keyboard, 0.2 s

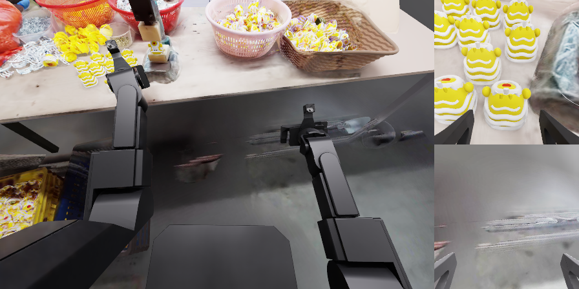R 300 525 382, 9 56 83, 99 -16 0, 99. L -290 406 488, -35 57 74, 90 -1 43, 60. Base. Camera 442, 1 86 50, 100 -1 0

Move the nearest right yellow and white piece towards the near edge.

L> a2 f5 w5
